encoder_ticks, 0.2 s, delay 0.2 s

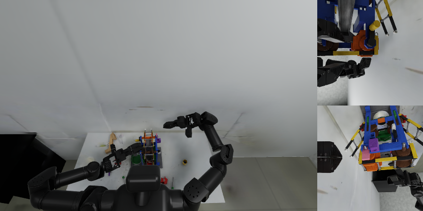R joints -76 -56 62 -71 -12 -66 63, 495 -139 336, 13 82 -55, 10 54 84, 0. L joints 46 95 16 -146 152 -3 -22, 350 46 296, 43 -90 2, -1 2 100, 52. Camera -91 -56 1232, 67 -3 -74, -2 -100 2
1189,1413,2756,1243,1909,1294,2762,0,2573,3124,2235,383,3781,2018,1799,52

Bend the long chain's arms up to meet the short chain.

1301,1363,2718,1071,2083,1481,2548,0,2576,2931,2260,475,3635,2246,1817,52
